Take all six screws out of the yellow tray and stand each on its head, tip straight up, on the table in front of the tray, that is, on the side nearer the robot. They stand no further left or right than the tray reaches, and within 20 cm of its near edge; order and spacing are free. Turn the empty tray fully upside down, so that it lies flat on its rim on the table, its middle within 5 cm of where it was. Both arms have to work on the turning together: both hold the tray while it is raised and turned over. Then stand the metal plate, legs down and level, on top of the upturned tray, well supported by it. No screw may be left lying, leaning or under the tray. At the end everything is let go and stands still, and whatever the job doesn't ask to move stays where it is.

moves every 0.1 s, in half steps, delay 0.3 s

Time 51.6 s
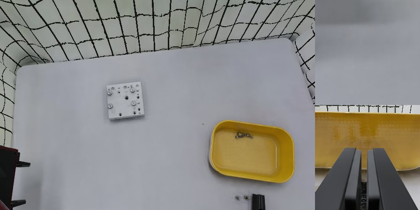C573 R577676234510497599599500490007e629648158 L417654244500600500496500600077e453623203

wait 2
R500492500
R501486498
R503466499499500504500
R503448499497500508500
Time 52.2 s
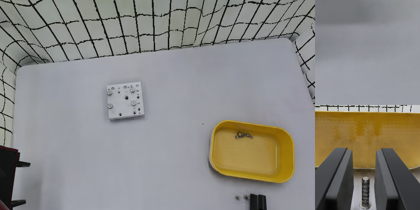C573 R577675234510496599599500490014e629648158 L417654244500600500496500600077e453623203

R511442506495500530500
R514442514491500552500
R521448523487500570500
R525452531483502581500
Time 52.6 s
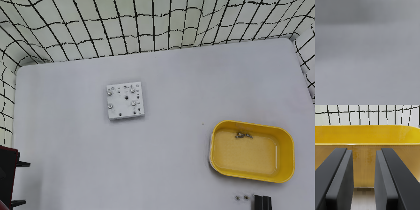C573 R577667234510498599599507490014e633648158 L417654244500600500496500600077e453623203

R525458541479504586507
R525462548477506590507
R524470562471512585507
R523480575464514580505
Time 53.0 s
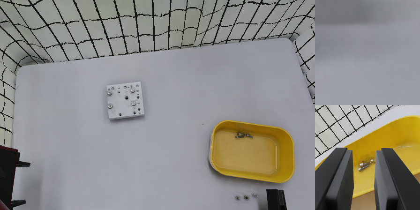C573 R581655241506518598576563484018e641647157 L417654244500600500496500600077e453623203

R516494585458522572506
R513508590453526564505e408508547
R501516584449532551506e381500573
R498524574446536542500
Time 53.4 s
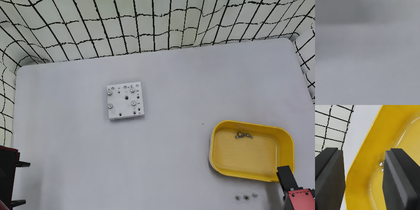C573 R586653256499546589526586456027e637647162 L417654244500600500496500600077e453623203

R489518558449540534505
R491516541447544527500
R484512526448546525509
R484508513449548522508
